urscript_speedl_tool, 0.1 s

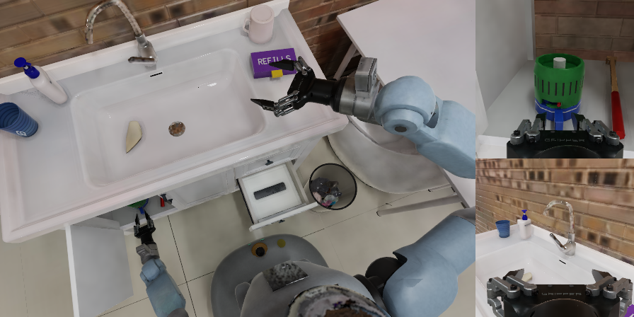R 51 532 353, -85 34 40, 42 0 91, 103. L -461 1295 131, -40 40 83, 90 0 43, 39. Camera 1339, 0 95 30, 100 0 0

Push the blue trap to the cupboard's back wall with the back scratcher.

speedl(in_tool([0.000, 0.000, 0.000, 0.00, 0.00, 0.00]), a=5) # right
rq_move(0) # right
speedl(in_tool([0.032, -0.002, -0.019, -0.03, 0.02, 0.05]), a=5) # left
rq_move(156) # left
